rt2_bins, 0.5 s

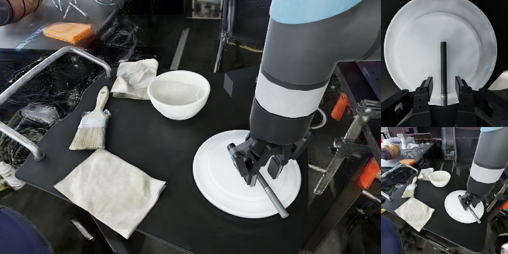R 375 190 38, 0 0 -100, -89 -46 0, 36. Camera 457 457 393, 10 -71 -70, -99 -12 -1

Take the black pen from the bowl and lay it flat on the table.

0 128 128 129 128 128 128 255
